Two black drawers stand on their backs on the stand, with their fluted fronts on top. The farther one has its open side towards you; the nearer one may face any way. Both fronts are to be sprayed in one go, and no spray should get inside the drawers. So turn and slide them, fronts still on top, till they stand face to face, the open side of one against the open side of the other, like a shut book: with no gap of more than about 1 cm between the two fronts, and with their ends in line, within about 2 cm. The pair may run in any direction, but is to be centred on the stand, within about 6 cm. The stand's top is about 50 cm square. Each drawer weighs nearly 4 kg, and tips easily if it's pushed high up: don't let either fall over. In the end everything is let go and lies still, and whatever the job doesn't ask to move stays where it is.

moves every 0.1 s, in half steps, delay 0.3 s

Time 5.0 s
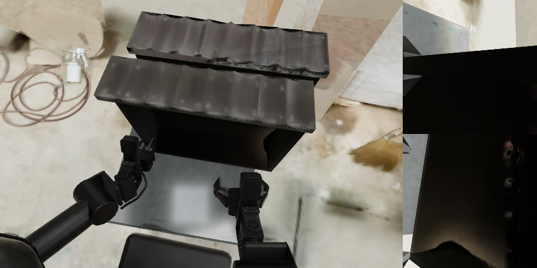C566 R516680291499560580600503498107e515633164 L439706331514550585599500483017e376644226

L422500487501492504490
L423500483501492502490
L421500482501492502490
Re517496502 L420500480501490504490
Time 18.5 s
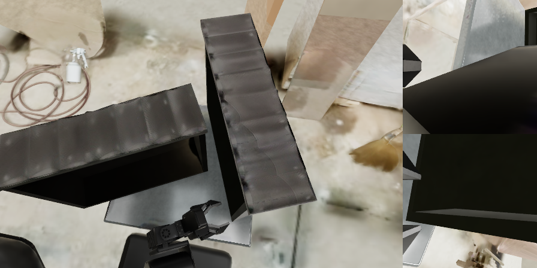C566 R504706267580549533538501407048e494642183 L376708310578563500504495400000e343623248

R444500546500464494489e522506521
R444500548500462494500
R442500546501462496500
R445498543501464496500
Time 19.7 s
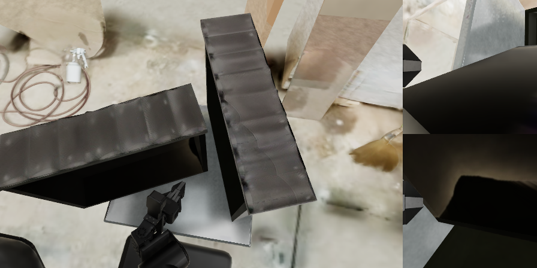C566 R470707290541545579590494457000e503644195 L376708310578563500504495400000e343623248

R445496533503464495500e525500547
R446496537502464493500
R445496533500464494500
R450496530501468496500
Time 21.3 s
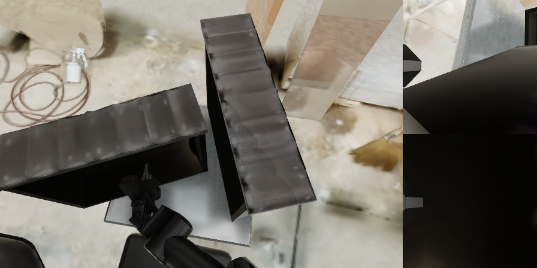C566 R440708306486544589596486523000e511643215 L376708310578563500504495400000e343623248

R495498505
R499498502e505498511
Re507498511
R501498504
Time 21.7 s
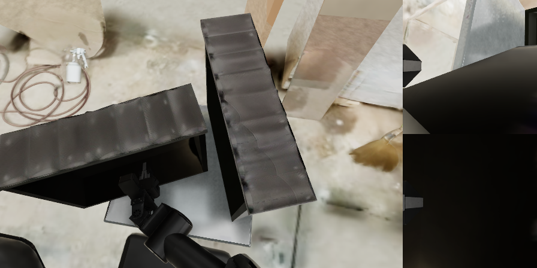C566 R438708307483544588596486526000e511643216 L376708310578563500504495400000e343623248

hold
hold
hold
R495500514498498499500 L505500486498498499500
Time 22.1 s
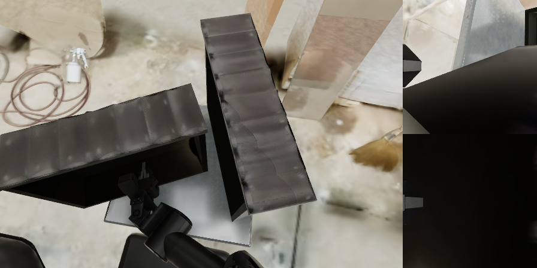C566 R437708307482544588595486526000e511642218 L376708310578563500504495400000e343623247

R486500526496498499500 L511500472497498497500
R483496531 L509502464
R489496528 L506502469
R494498522 L504500474
R495498520 L503498479
R494498516 L500500477498498501500
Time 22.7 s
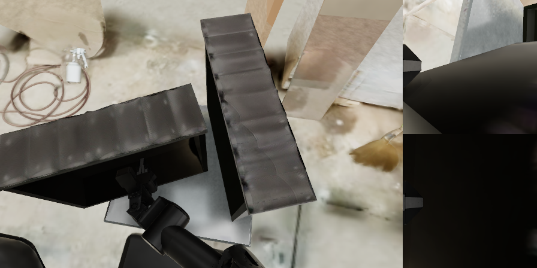C566 R435708311482545587595486527000e508642220 L379708305579562499504494400000e340622243

R494496516500496500500 L500500475498496501500
R491494521500492500500e505492526 L501500465498496501500
R491492527500492500500 L502502454498496499500
R490490532502488499500 L510504446498494499500
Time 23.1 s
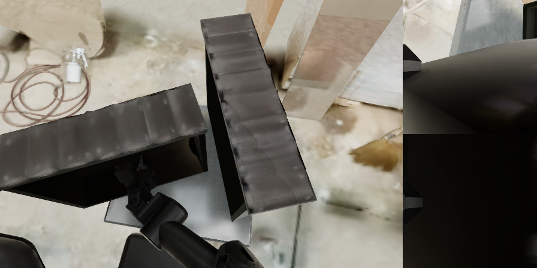C566 R434708314481546587595486528000e506641223 L379708302579562501506494400000e336620239

R487490530502488501500 L515506440496492501500
R489490528504488501500 L523506438494494500500
R486490526502488501500 L527506439496496499500
R488490524502488501500 L533504444496496499500
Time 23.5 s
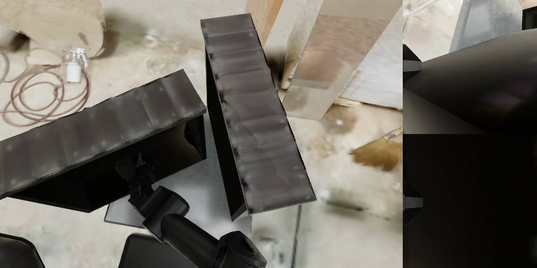C566 R432709318475547585593486535000e507640227 L380707297578562508513495401000e332616234

R488488524502490501500 L537502445496496499500
R489488520502490501500 L542502448496496499500
R488486518502490501500 L546502448495496497500
R490486517502490501500 L550500454497496497500
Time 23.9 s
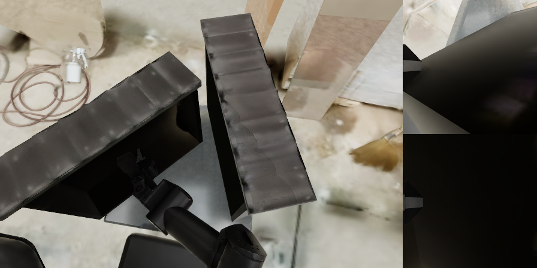C566 R431709322468547582589486543000e507639230 L385708288577562513521495402000e327611228

R491488515502490501500e506490523 L550500456497498497500
R493488512502490501500 L553498457497498497500
R495488512504488501500 L556498460495496497500
R495488512502490501500 L558498462495498497500
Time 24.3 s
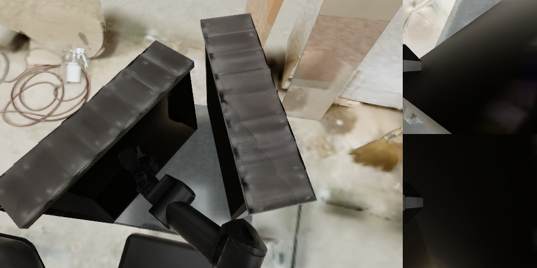C566 R430709324462547580586486549000e508637233 L392708283576562517526495404000e326609225

R495486514502490501500 L559496466497498497500
R495484512502490501500 L562496467499498496500
R497484511503490503500 L564494469498498494500
R496484509503490503500 L563494471497496495500
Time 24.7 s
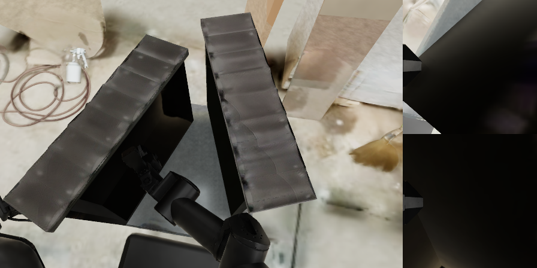C566 R431710324458547578583486553000e510636235 L399708280575563520530494405000e326609223

R498484509504490501500 L562494475497496495500
R500500500500500500500 L500500500500500500500
R500500500500500500500 L500500500500500500500
R497500495
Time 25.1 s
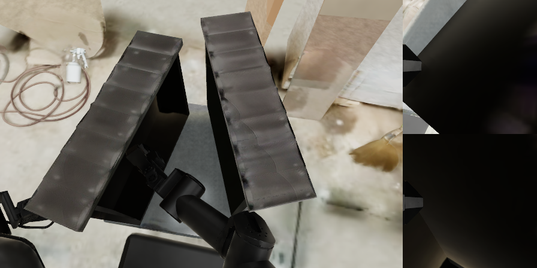C566 R433710325455547575581486557000e512636236 L408709276574563523534494406000e327611221

R497498497 L510498497
R498498499
hold
hold
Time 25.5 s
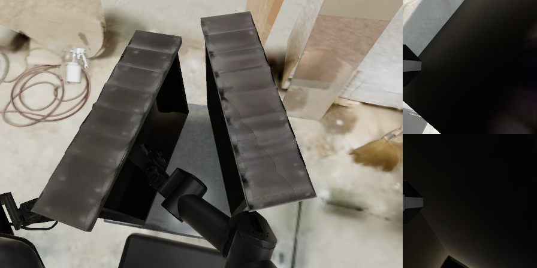C566 R434710325455548575580485558000e513635236 L410709276574563523534494406000e327612221

hold
R507496486500502500500
R517494471500506500500
R535498452498508501500
R544498441498508501500
R532500458
R531498459
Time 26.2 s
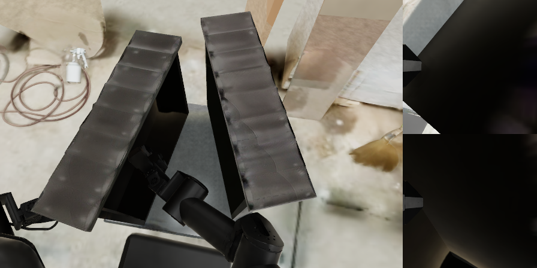C566 R436708322456547577582485555000e517636234 L410709276574563523534494406000e327612221

R539492450497500503500
R551498441
R532500463
R527500462
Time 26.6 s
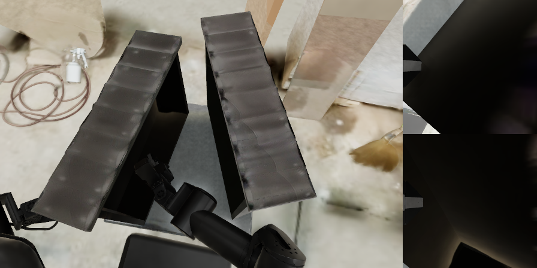C566 R443706313458547578583486553000e526636228 L410709276574563523534494406000e327612221

R535494452499500502500
R548500438
R531502459
R528502457496500501500e525492462 L503500497
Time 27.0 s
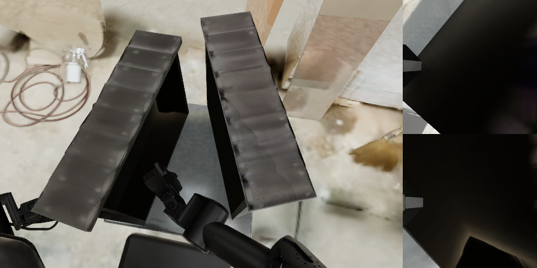C566 R450705304457547577584488554000e535634222 L410709276574563523534494406000e327612221

R534496450e533488454 L509498494
R548504438496500501500 L513498493
R531502459 L511498493
R531502461 L514496490499498498500
